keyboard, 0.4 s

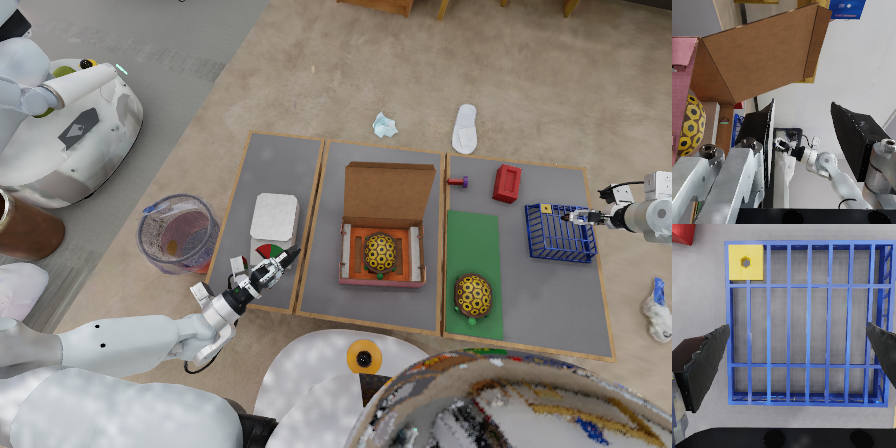R 671 826 329, 3 94 35, 99 1 -11, 85. L -107 731 214, 74 0 67, 0 -100 0, 37. Camera 1183, -1 93 36, 100 1 0

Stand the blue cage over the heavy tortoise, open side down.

R> d10 r1 w1 L> x1
